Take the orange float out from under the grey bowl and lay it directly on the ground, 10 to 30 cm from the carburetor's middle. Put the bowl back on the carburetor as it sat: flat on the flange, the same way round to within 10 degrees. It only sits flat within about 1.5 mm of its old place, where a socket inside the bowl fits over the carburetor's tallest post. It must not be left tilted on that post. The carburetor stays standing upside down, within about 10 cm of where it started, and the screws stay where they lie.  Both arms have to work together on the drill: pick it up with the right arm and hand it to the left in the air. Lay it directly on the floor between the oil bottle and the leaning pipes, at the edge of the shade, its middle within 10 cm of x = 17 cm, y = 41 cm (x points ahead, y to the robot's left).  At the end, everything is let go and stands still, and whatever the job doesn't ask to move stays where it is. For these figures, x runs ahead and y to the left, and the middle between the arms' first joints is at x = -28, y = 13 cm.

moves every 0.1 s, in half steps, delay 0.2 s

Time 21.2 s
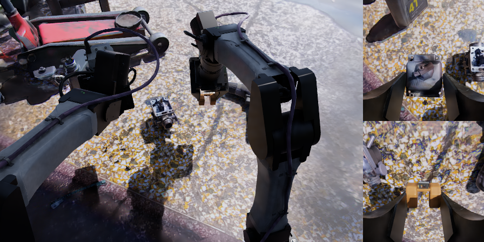C550 R519653397498590543600499507046 L452637380472554579594501533056

R518560525510496502500
R515562528512494503500
R517576518508494501500
R515562517506494500500
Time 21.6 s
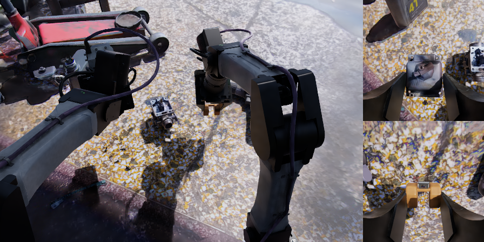C550 R523664397499590543600499506046 L452637380472554579594501533056

R508552523508494501500
R504550523508494501500
R504556517504494500500
R505556513
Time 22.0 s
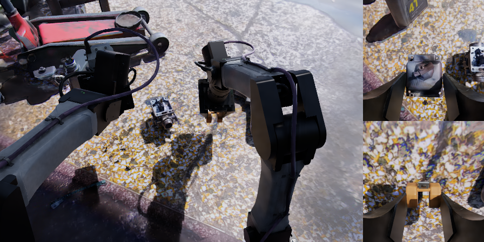C550 R525670397498589545600499506046 L452637380472554579594501533056

R504548512
R504550510
R503554508
R503560503494496498500
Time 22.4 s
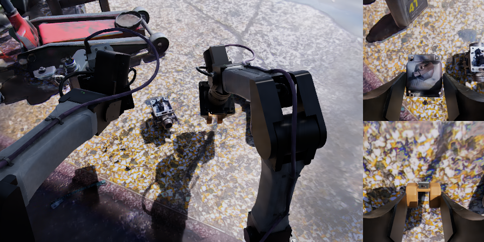C550 R526672398497588548600499506046 L452637380472554579594501533056

R504564502494496498500
R504564502494496498500
R504558502494496498500
R503550503494496498530
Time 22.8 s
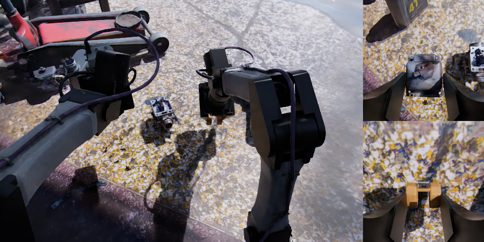C550 R526675398497588548600499506046 L452637380472554579594501533056

R504544502494496498530
R504544502494496498520
R504544500494496498500
R504544500494496498500
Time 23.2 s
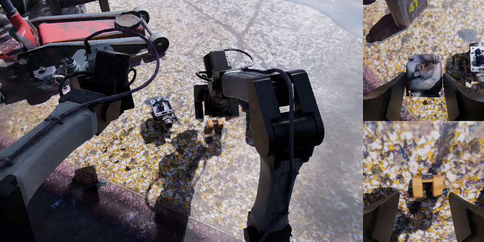C550 R526676399497588548600500506075 L452637380472554579594501533056

R503538497494498500500
R501522498
R499506502
hold
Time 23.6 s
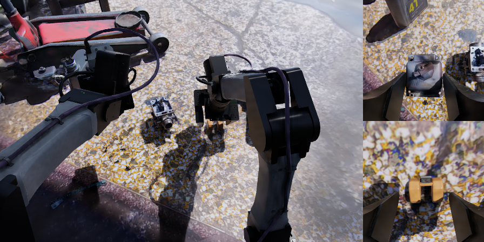C550 R526681398498589545600499507075 L452637380472554579594501533056

hold
hold
hold
hold
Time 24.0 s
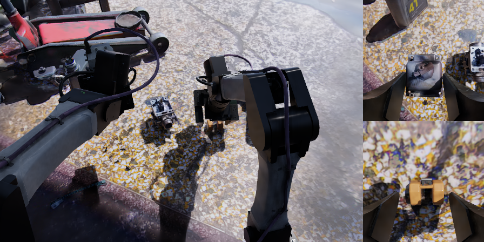C550 R526681399497589546600499508075 L452637380472554579594501533056

R501484498 L515504510
R501468498 L530508521
R501454498 L548514535
R501440498 L567518542
R498432504 L565516537
R498422504 L561518536
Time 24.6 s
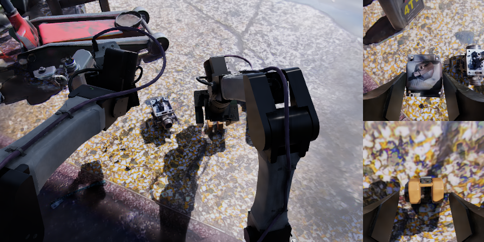C550 R526681398497590544600499508075 L458639386472554580595502532056

R499416502 L558518537501494498490
R499414502 L560518539501494498490
R515410500511504500512 L566522540
R534410496515508500512 L567526538
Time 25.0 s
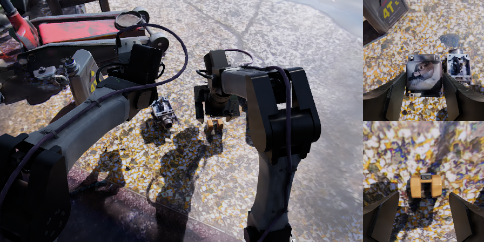C550 R526675399497590544600499508075 L469641394472553580595501532056

R543414494518512499508 L559524535
R563430493525516497500 L550532527496496500490
R577452486530520495500 L542538519496496500490
R562468491526516495500 L525532508496496500490
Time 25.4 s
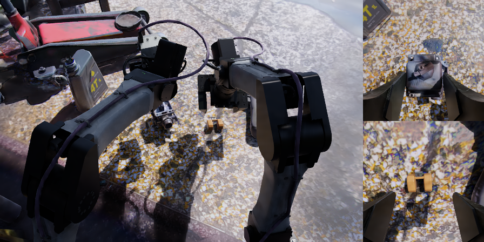C550 R531665400498586552600500503086 L480644401473552581595500532056

R568460508535520495500 L516532502496496500490
R573450523542522493500 L510532497
R566452518540520492500 L509524499
R569454522538518492500 L507526499
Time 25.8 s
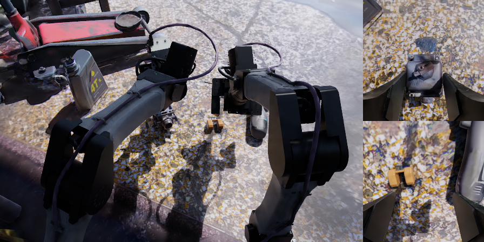C550 R541666395503582558600501494086 L483649403472553580595501532056

R559458524533512492500 L507526499
R558464522529512492500 L507524499
R550464520526510493500 L507528499
R537462520526506495500 L507530499
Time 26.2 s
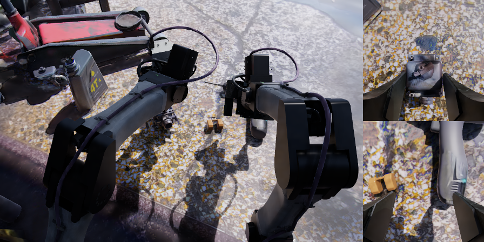C550 R551667395510576565599500486086 L483650403472554579594502533056

R525460519524504495500 L507530499
R521460517521502496500 L506536496
R517462518519500497500 L506538496
R517466516519500497500 L506542496
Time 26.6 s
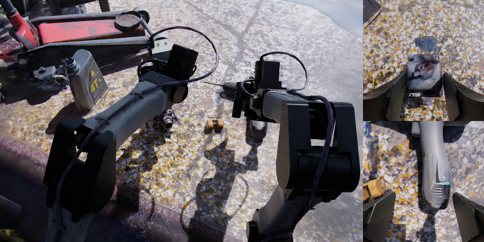C550 R556667396513573568598499482086 L483650404472553580594501533056

R516468513516500498500 L506540496
R514472512516500498500 L506540496
R514468514516500498500 L506536496
R507468514514498497500 L506532496
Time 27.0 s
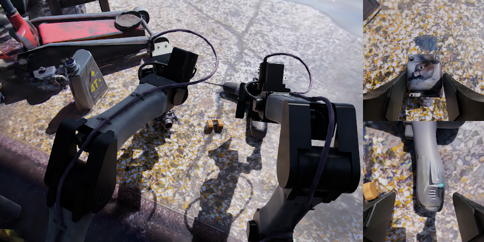C550 R559668396514571569598499481086 L483653404472554580594501533056

R503466514513498499500 L506528496
R500466515513498499500 L506528496
R501466513513500499500 L506528496
R501468513512500498500 L506528496
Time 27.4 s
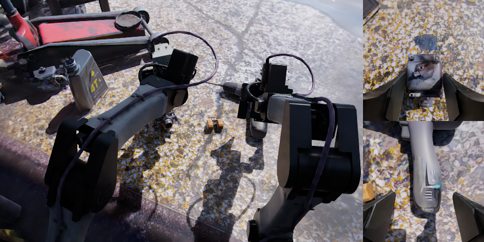C550 R560668396514571569598499482086 L483653404472553580594501533056

R499468513512500498500 L504524495
R500470511512500498500 L503514497
R500474511509500499500
R500482506507500499500
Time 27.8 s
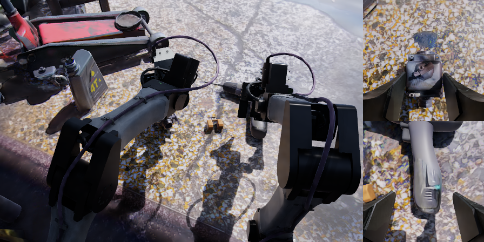C550 R560666397514569571598499482086 L484657403471554579594502533056

R498494504
hold
hold
hold
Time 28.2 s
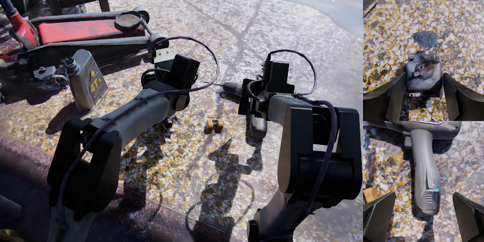C550 R560664398514567573598499482086 L484657403471554579594501534056

hold
R502518501 L499502497
R504534502 L499506497
R504554500 L499510497
R505570498 L500508500
R503578499493500501500 L500506500
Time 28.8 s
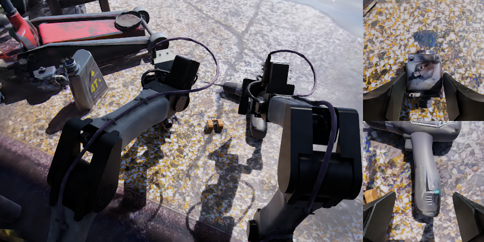C550 R561665398514564575598500481086 L484658403471554579594501534056

R504572500494500500500 L502504501
R506560502 L500506500
R506550502 L500506500
R506546500 L500506500
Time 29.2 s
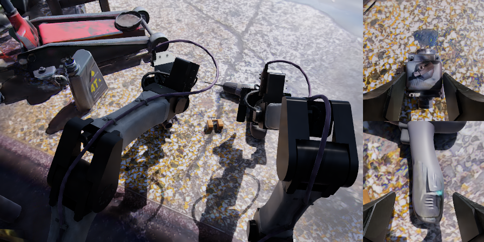C550 R561674398514566574598499482087 L484659403471554579594501534056

R505544498 L500506500
R504546495 L500506500
R505546493493500501500 L500506500
R503540493493500501500 L500510500
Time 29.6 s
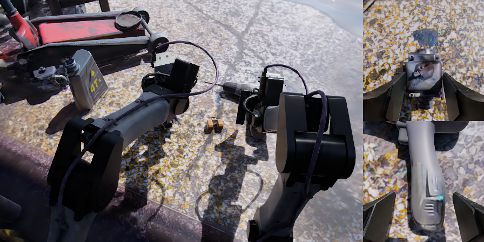C550 R561676399515564575598499482086 L484660403471554579594501534056

R504536491493500501500 L500514500
R502532490493500501500 L500514500
R500532489491498501500 L500510500
R500534489490500503500 L500508500
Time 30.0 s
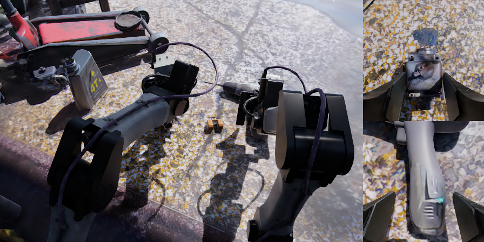C550 R561677400515564576598499481086 L484661403471554579594501534056

R501534487490500503500 L500508500
R500530489492500503500 L500508500
R499518491 L500508500
R498506499 L500508500
